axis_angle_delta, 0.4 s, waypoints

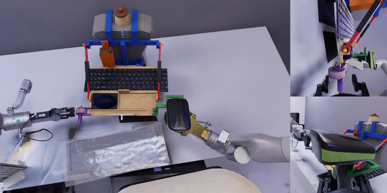R 308 -128 144, 66 73 16, 71 -68 16, 50. L 425 256 114, 6 -95 -30, -7 -30 95, 51. Camera 124 29 848, 38 -9 -92, -22 -98 0

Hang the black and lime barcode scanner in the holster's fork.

right position: 1.1 -0.2 0.0; rotation: 0.38 -0.56 0.73 0.2; gripper: 1.0
left position: 0.0 0.0 0.0; rotation: 0.53 0.58 -0.62 0.1; gripper: 5.1
